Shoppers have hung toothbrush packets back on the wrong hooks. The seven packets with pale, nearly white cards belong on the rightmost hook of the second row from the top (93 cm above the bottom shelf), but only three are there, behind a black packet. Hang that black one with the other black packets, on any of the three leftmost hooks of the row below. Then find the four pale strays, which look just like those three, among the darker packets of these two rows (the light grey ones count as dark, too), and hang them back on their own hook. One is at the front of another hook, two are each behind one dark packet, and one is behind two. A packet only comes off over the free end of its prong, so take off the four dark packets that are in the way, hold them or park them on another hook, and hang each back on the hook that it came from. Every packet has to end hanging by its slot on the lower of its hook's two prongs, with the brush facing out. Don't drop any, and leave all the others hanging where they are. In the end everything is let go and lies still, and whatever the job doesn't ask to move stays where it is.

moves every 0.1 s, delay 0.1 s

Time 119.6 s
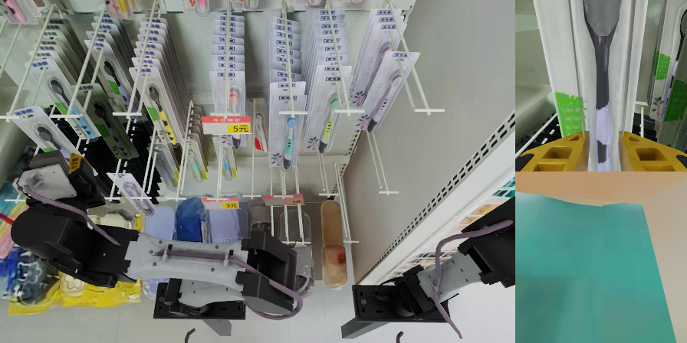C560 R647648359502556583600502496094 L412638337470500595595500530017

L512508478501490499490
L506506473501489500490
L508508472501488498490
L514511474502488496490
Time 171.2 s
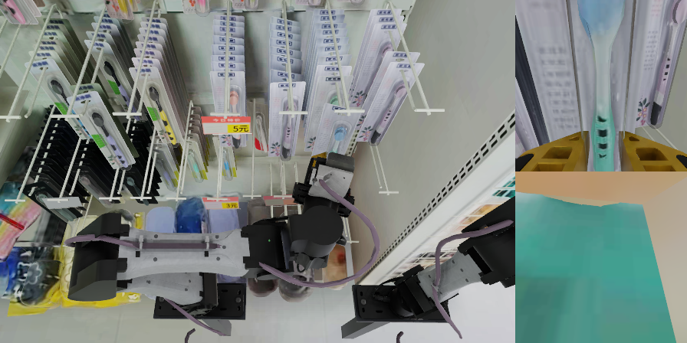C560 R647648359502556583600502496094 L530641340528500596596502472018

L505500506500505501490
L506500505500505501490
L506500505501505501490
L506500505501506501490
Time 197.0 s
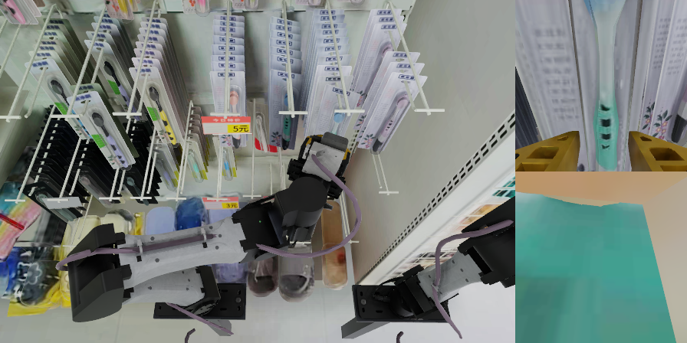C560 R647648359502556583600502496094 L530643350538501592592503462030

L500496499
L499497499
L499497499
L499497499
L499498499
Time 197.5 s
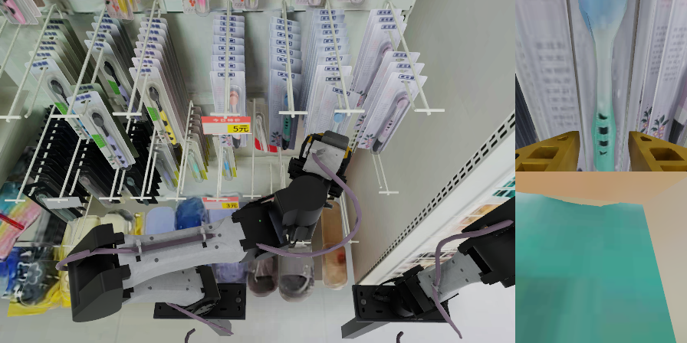C560 R647648359502556583600502496094 L531642350539501592592503461030

hold
hold
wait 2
L497500499
L494500498500499500500
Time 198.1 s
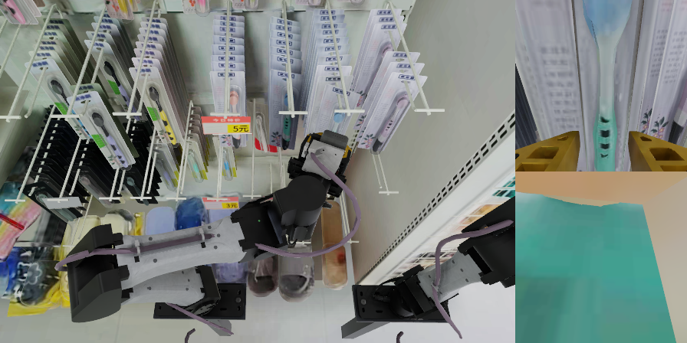C560 R647648359502556583600502496094 L530641350539500592592502461030

L493501498
L495503501500498501500
L497506505499497502500
L499508505499497502500
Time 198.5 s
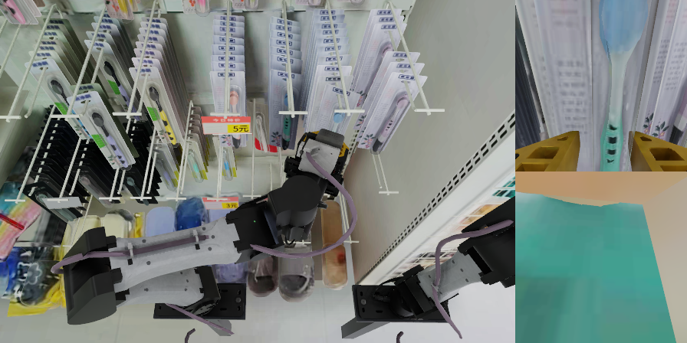C560 R647648359502556583600502496094 L529640350539499592592500461030

L499507505499498502500
L499507504499498502500
L500507504
L500507503
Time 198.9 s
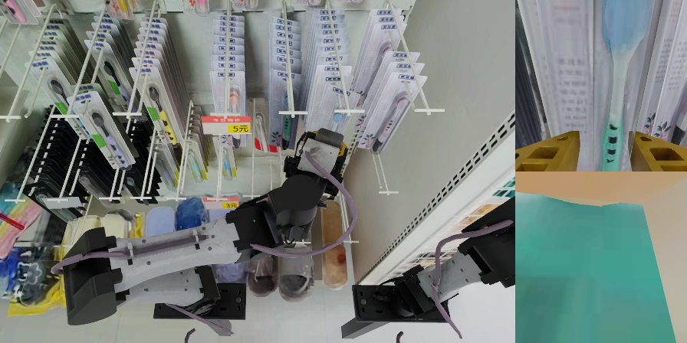C560 R647648359502556583600502496094 L529640350538499592592500462030

L500507503500498502500
L500507503
L500506503
L499504502
L499504501
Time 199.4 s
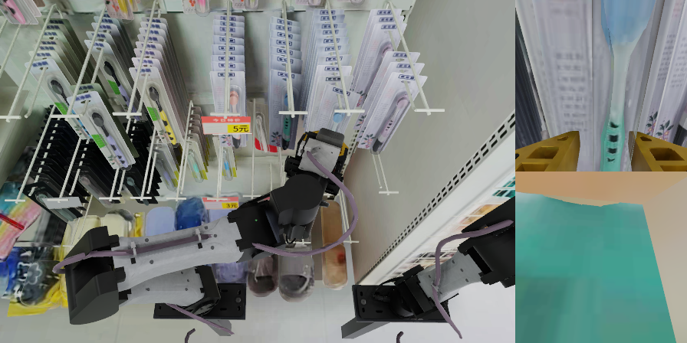C560 R647648359502556583600502496094 L529641351537500593593501463030

L500503500
L500504500
L500505500
L500504500
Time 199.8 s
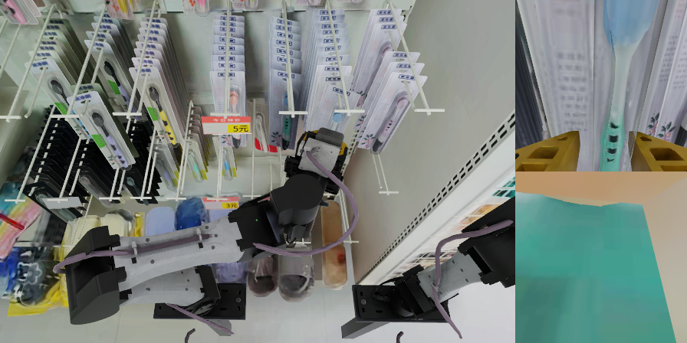C560 R647648359502556583600502496094 L529641351537500593593501463030

L500502500
hold
hold
hold
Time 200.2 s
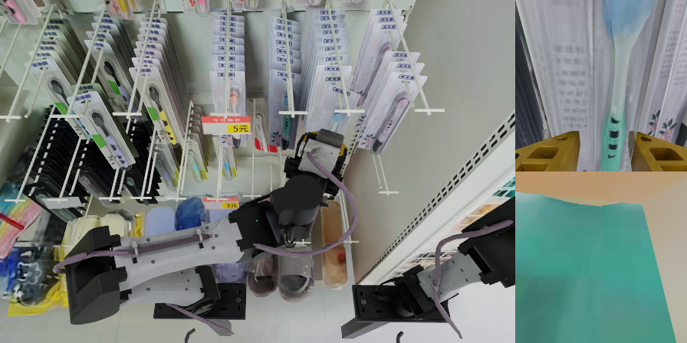C560 R647648359502556583600502496094 L529641351537500593593501463030

L500500500500500500470
L500500500500500500470
L500501500499500500483
L500500500499500500483
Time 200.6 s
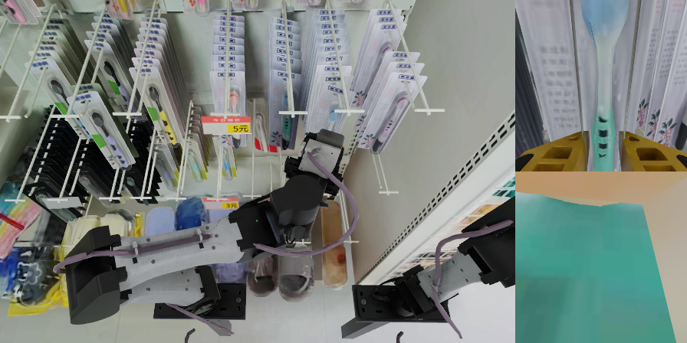C560 R647648359502556583600502496094 L529641351537500593593502463018

L500500500499500500483
hold
hold
hold
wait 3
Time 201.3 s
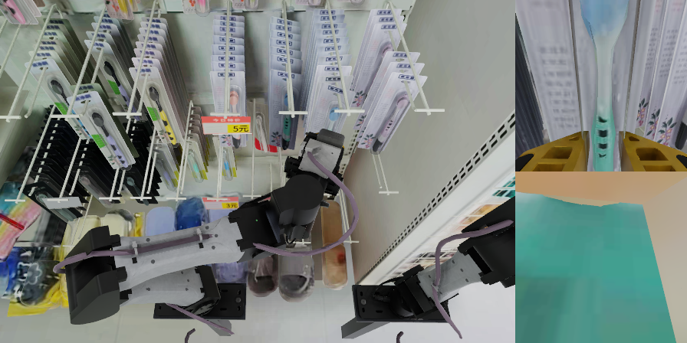C560 R647648359502556583600502496094 L529641351537501593593502463018

hold
L501499498500499499490
L502498496500497499490
L500498490500494499490
L497497485500491499490
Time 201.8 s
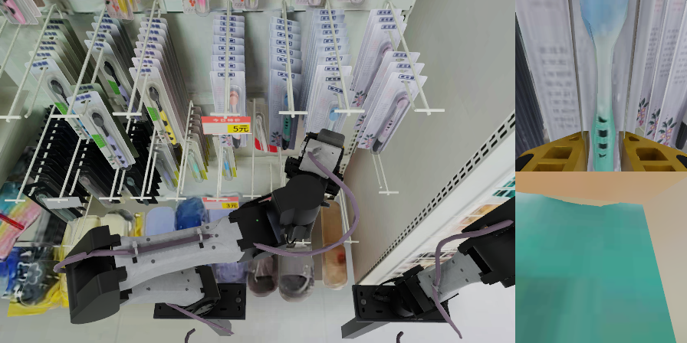C560 R647648359502556583600502496094 L529641350535501594594502465018

L499498479501491500490
L500498476501491500490
L503498476501496500490
L505497477501501500490
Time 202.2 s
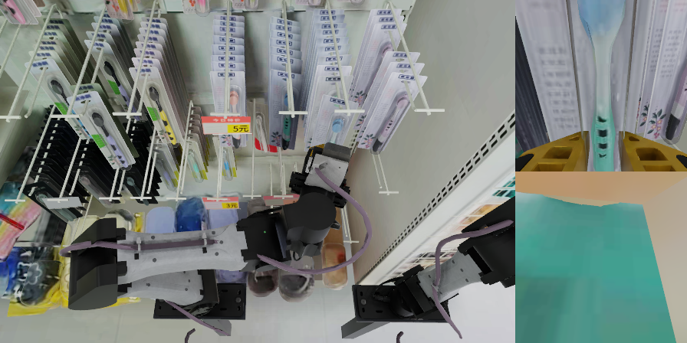C560 R647648359502556583600502496094 L530641343530500595595502470017

L502497478501503500490
L497497478501504500490
L489497472501505500490
L482496466501506500490
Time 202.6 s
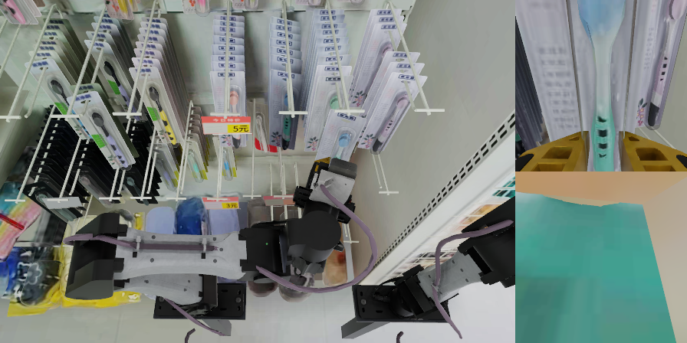C560 R647648359502556583600502496094 L530641335535501594594503465017

L476498468501507500490
L472501474501506499490
L469503486501506499490
L468503493501507499490
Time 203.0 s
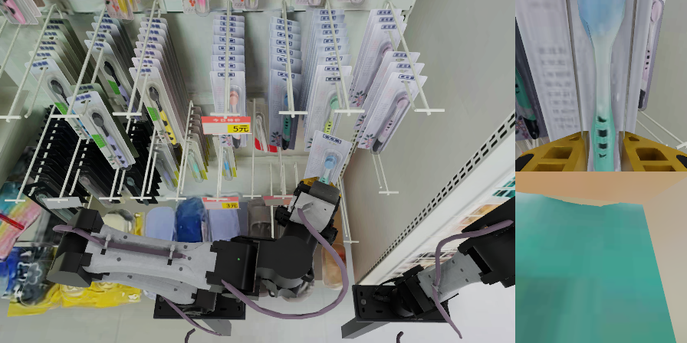C560 R647648359502556583600502496094 L522641326543500590590502457017

L470503508500503499490
L477503515500500499490
L489504513
L504504511500501500490
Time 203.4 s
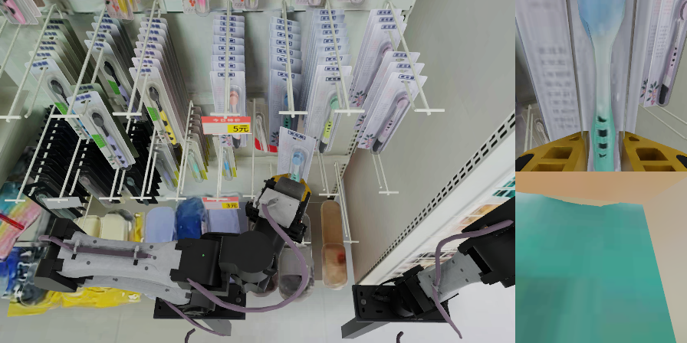C560 R647648359502556583600502496094 L511641330540500592592501460017

L512503511500502501490
L513501509
L510498507501503499490
L505494506501504497490
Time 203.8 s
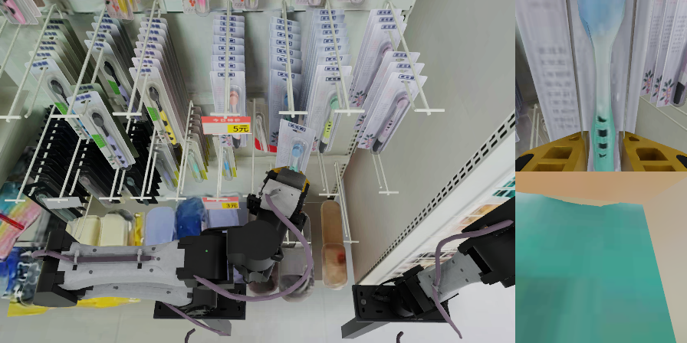C560 R647648359502556583600502496094 L513644334538502593593504462017

L502493507501503497490
L501493506501504497490
L501492505501504497490
L500492504501504498490
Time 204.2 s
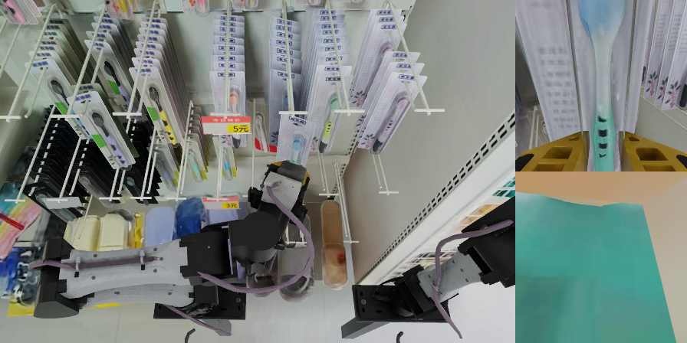C560 R647648359502556583600502496094 L512643338537502593593503463018

L500492504501504498490
L501491501501504498490
L502491499501503497490
L502491499501502498490
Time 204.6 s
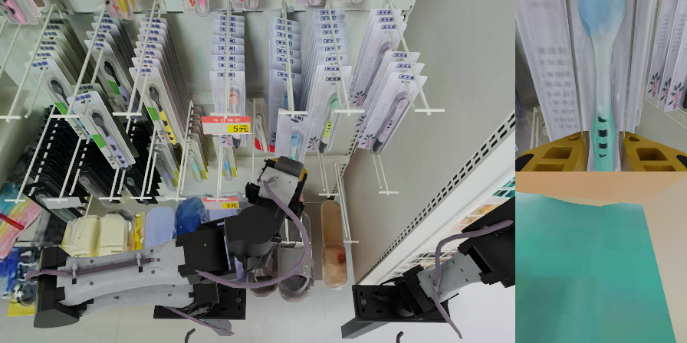C560 R647648359502556583600502496094 L512643339538502592592503462018

L502492499501502498490
L502491499501502498490
L502491499501502498490
L502492499501502498490
L502493499
L501496499
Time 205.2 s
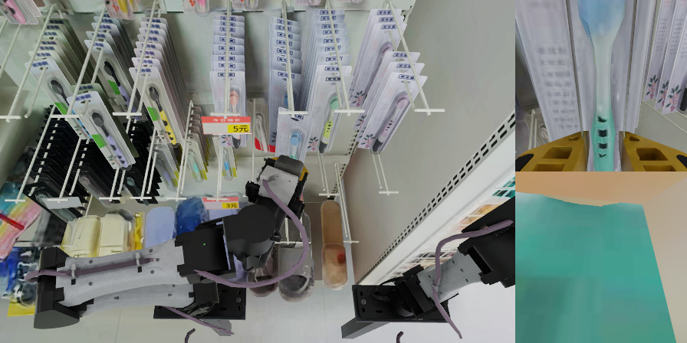C560 R647648359502556583600502496094 L512642339540502592592502460018

L500497500
L500497500
L500498500
hold
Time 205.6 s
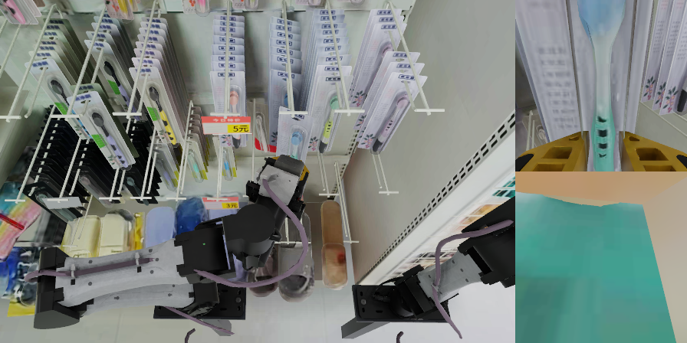C560 R647648359502556583600502496094 L513642339540501592592501460018

hold
hold
hold
L499500502
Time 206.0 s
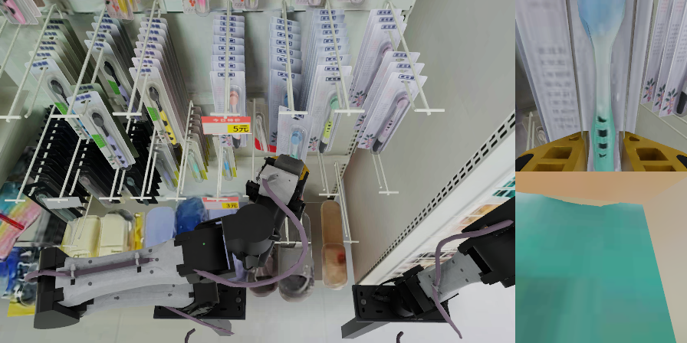C560 R647648359502556583600502496094 L512641339540501592592502460018

L498501503
L499501505
L501501505500502500490
L500500500500500500490
L500500500
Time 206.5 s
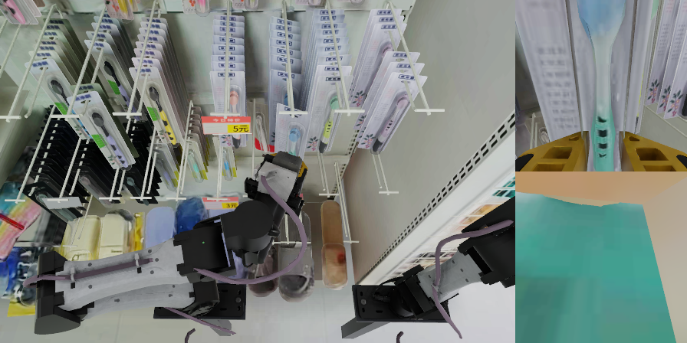C560 R647648359502556583600502496094 L512641340539501592592502461018

hold
hold
hold
L501500501500502500490
L503500503500504500490
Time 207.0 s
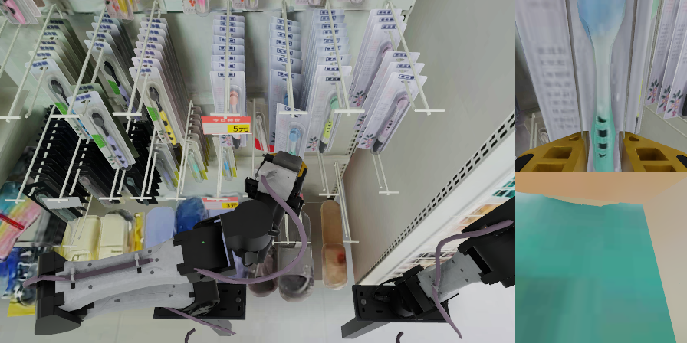C560 R647648359502556583600502496094 L512641340540501592592502460018

L503500505500504500490
L503500505500505500490
L502500505500504500490
L501500505
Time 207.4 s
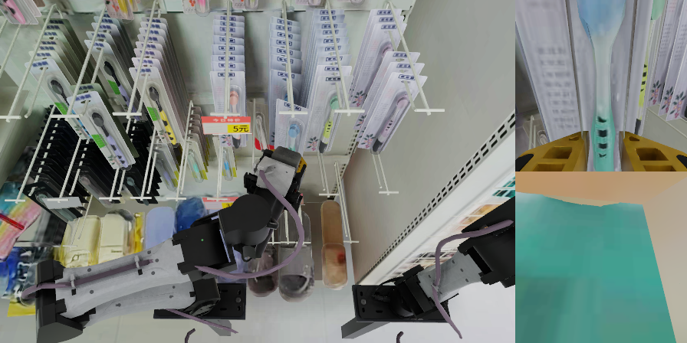C560 R647648359502556583600502496094 L512641343541501591591502459018

L500500504
L500500502
hold
hold
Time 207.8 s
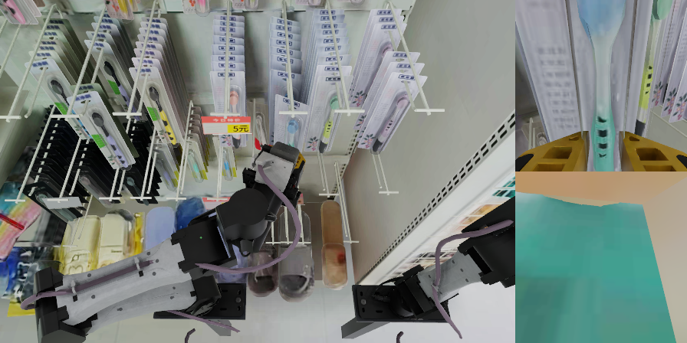C560 R647648359502556583600502496094 L512641344543501591590502457018

hold
hold
L497500502500497500490
L496501504500493501490
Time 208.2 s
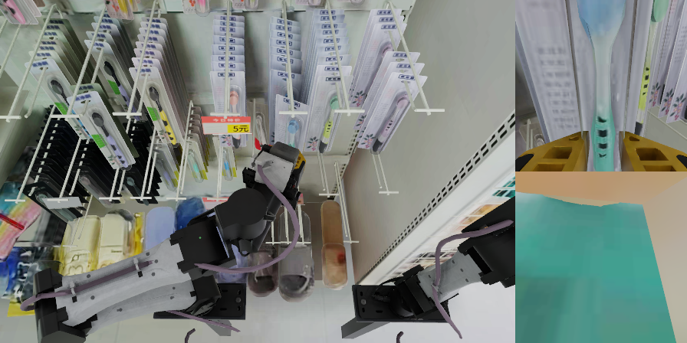C560 R647648359502556583600502496094 L512641344543500590590501457018

L492501509500487501490
L488500513500482500490
L489499515500479500490
L491500514500478500490
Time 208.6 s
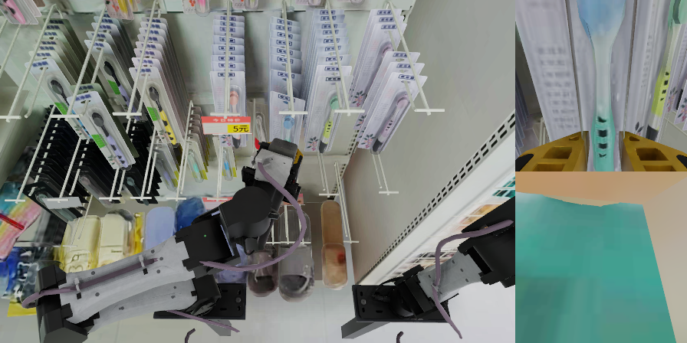C560 R647648359502556583600502496094 L510641348531500595595502469018

L492500512500480500490
L493500509500484500490
L496499508500487499490
L499499507500489499490
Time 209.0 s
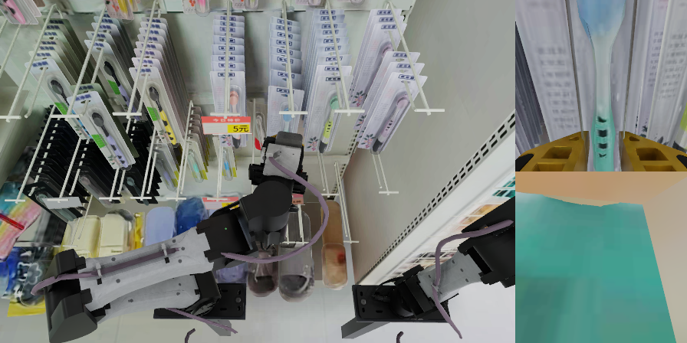C560 R647648359502556583600502496094 L509641351515500599599502485018

L501500507500490500490
L501500507500490500490
L500500504500493500490
L499500501500495500490
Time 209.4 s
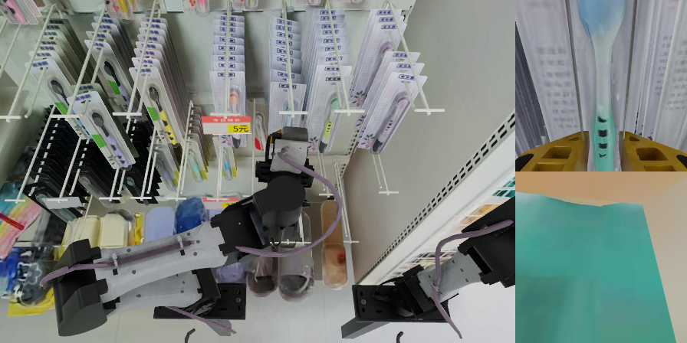C560 R647648359502556583600502496094 L510641354508500600600502492018

L498500499500497499490
hold
L500500500500498499514
L500500500500498499514
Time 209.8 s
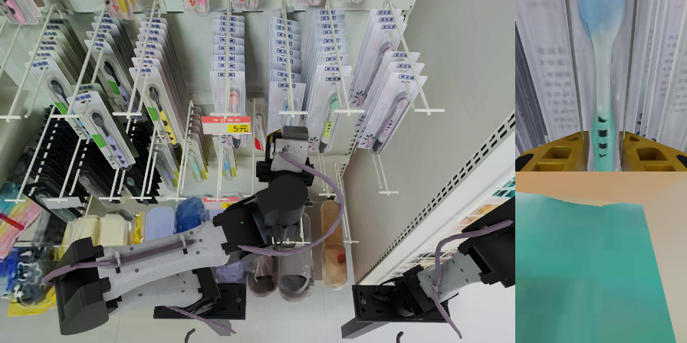C560 R647648359502556583600502496094 L509641354505500600600502495024

L500500500500499499512
hold
hold
hold
